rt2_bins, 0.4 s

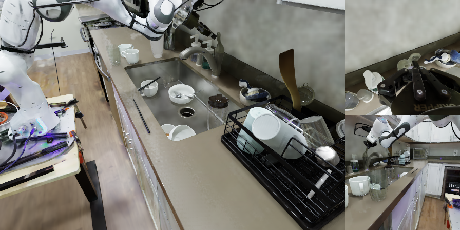R 882 -167 228, 77 -34 -54, -41 -91 -1, 0. Camera 298 -952 499, 33 71 -62, 91 -42 0

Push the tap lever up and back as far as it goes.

0 100 132 132 128 129 129 138
